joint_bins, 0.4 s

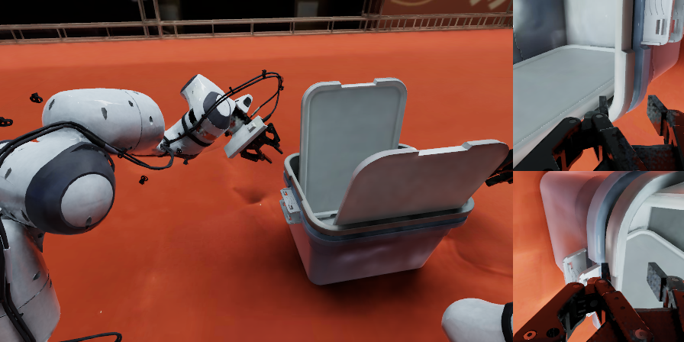R joints -69 8 26 -101 33 89 -53, 480 -631 365, 19 64 -74, -13 77 63, 42. L joints -6 14 -22 -100 -42 134 -14, 604 -24 370, 12 -67 -73, -13 72 -68, 42. Camera -175 43 885, 80 -1 -59, -1 -100 0

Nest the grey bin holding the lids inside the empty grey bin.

128 129 127 133 127 124 129 249 129 124 129 126 126 126 131 247
